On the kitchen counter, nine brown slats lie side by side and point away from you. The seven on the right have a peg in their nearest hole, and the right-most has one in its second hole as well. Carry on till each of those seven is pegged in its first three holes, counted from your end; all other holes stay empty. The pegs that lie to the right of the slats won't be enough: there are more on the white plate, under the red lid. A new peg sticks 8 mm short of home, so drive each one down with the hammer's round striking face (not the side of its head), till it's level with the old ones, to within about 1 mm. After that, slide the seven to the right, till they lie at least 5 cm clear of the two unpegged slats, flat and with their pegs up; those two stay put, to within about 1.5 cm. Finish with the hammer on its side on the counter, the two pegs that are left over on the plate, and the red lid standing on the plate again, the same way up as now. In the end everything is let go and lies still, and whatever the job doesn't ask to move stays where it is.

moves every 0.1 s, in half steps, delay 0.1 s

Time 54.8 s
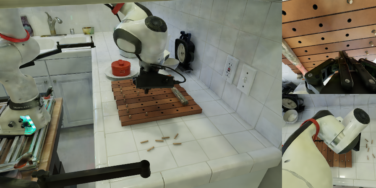C530 R505604434495590543400498491004e407484419

R534496529533500494497
R535496521525498493497
R537494517521498491497
R537490514518498491497
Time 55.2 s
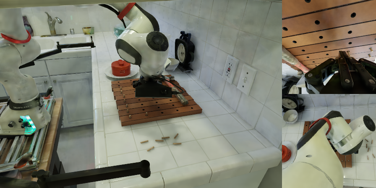C530 R505608437493583555400496493004e412487416

R536490510517498489497
R536486507514498489497
R537488504513498487497
R537488504511496488497
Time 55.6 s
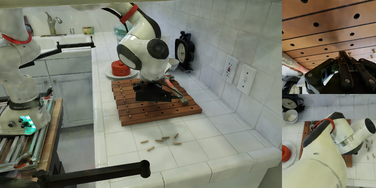C530 R505611438492581558400495494004e414488415

R537488504510496487497
R538484503510498487497
R538478503510498487497
R540474501509498485497
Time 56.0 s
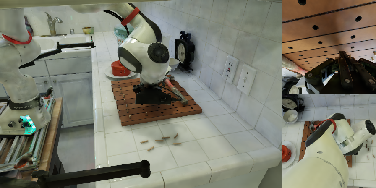C530 R505612438491580559400494493004e415489414

R540472501507498487497
R538474503507498487497
R537474501507498487497
R531478501506498488497
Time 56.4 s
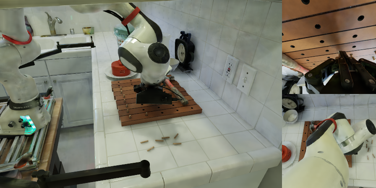C530 R506611439493580560400496493004e416489414

R520486499504498492497
R508494501
hold
R497502503
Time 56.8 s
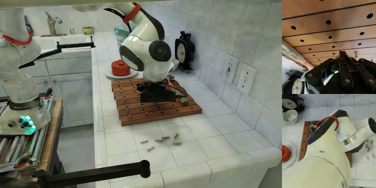C530 R510609438496579561400501493004e416489414

hold
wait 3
R506504501
R513508500
R513508500
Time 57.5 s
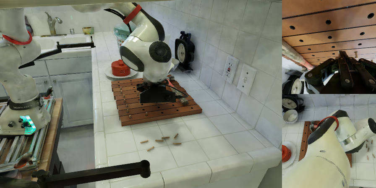C530 R510610439496579561400501492004e416490414

R516512500
R517514502
R517514502
R518514503
